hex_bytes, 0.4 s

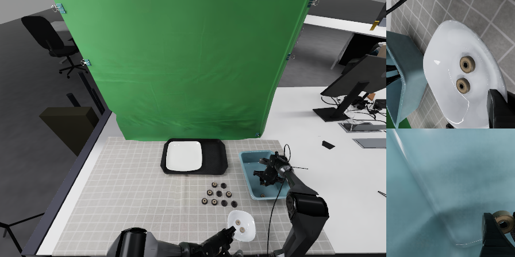R 381 857 398, -1 100 -2, 94 0 -34, 21. L 156 841 155, 63 67 40, -55 75 -38, 3. Camera 923, -1 72 69, 100 2 0

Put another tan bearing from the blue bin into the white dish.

4DA72162282A844A8DEC2800800800800800800FFF
